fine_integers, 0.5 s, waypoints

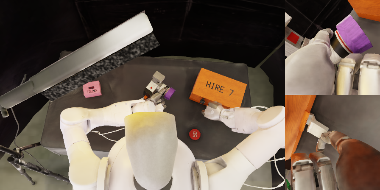R 362 -335 44, 31 -19 -93, -53 -85 0, 0, tips -31 -98 188, -31 -101 188, -18 -80 97, 2 -80 89, 20 -86 80. L 457 -82 120, 61 -79 -1, 1 3 -100, 53, tips -45 73 198, -44 139 199, -16 78 99, 5 79 94, 23 83 83. Camera 9 25 1272, 34 2 -94, 3 -100 -1
36202,-33485,4371,28834,-8199,5346,0,-3131,-9837,18843,-3112,-10079,18826,-1775,-7961,9688,161,-8007,8876,2032,-8604,7984,45709,-8157,11986,-6085,18552,-18144,5333,-4527,7261,19848,-4373,13901,19933,-1634,7784,9906,464,7939,9406,2253,8347,8320

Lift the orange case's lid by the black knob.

35675,-30781,10002,29166,-7322,5139,3037,-3796,-8494,19619,-3528,-11652,19517,-1774,-7961,9689,162,-8007,8877,2032,-8605,7984,45639,-8189,11907,-6096,18589,-18133,4114,-4552,7202,19853,-4374,13901,19934,-1633,7782,9908,464,7940,9405,2253,8348,8320
